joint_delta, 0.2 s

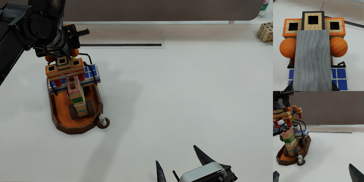R joints 77 59 14 47 56 -4, 203 -77 200, 94 35 0, 35 -94 1, 87. L joints -16 114 123 -58 -20 -25, 509 216 247, 65 15 -74, 27 -96 4, 40. Camera -1 3 698, 61 1 -79, 0 -100 -2

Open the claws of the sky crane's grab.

R500500500500500500501 L501498500496457498487
